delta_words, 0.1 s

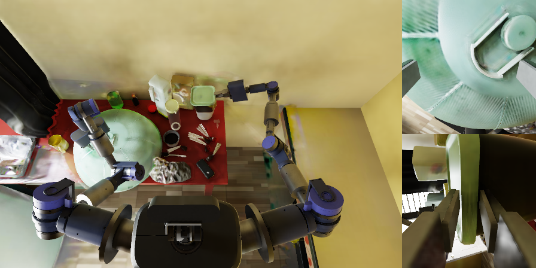R 104 1077 805, -94 34 6, 34 94 1, 18. L -518 1109 515, -3 100 4, 75 -1 66, 90. Camera 1332, 1 89 46, 100 -1 0

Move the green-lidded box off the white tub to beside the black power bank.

R right 7 up 21 near 9 tipleft 7 close 18 L right 0 tipaway 0
